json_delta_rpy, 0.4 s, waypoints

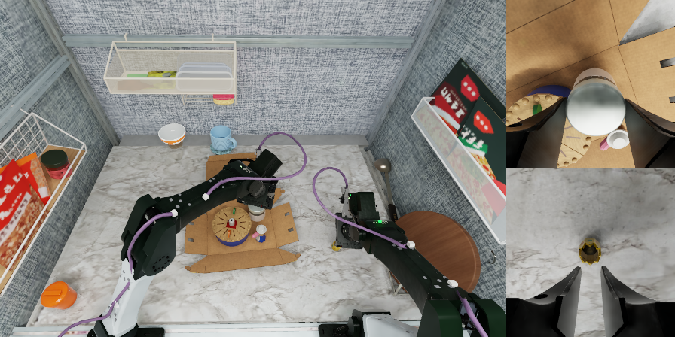R 256 -314 62, 48 -6 -88, -9 -100 2, 22. L 376 -48 102, 47 -17 -87, -28 -96 3, 60. Camera -76 -17 806, 65 -2 -76, -2 -100 1

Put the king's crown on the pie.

{"right": {"position": {"x": 3.5, "y": 3.1, "z": 4.1}, "rotation": {"roll": 1.0, "pitch": -1.6, "yaw": 1.4}}, "left": {"position": {"x": -2.1, "y": -4.0, "z": 2.0}, "rotation": {"roll": 0.2, "pitch": -1.6, "yaw": 1.7}, "grip": 0.23}}
